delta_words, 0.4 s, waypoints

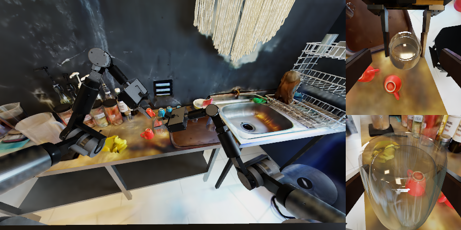R -82 433 481, -89 43 16, 17 -1 98, 62. L -113 355 486, 56 82 -10, -17 0 -99, 74. Base. Head 0 38. Camera 595, 0 61 79, 100 0 0

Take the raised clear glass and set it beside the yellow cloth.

R right 0 tipaway 0 close 40 L right 27 down 42 near 5 tipaway 1 cw 1 B500500500 E500500
